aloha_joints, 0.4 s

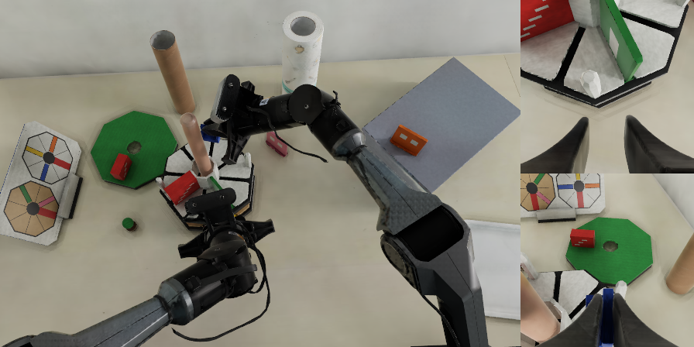R joints 31 132 -118 53 51 -71, 455 108 196, 20 79 -57, 97 -24 0, 7. L joints -56 94 -57 35 51 -89, 271 90 135, 48 11 -87, 23 -97 0, 25. Camera 70 22 865, 39 0 -92, -5 -100 -2
[-0.974, 1.641, -1.001, 0.616, 0.893, -1.550, 0.25, 0.543, 2.303, -2.065, 0.924, 0.882, -1.233, 0.07]

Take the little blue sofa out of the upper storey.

[-0.732, 1.371, -0.716, 0.463, 0.578, -0.863, 0.22, 0.543, 2.303, -2.065, 0.924, 0.882, -1.233, 0.00]
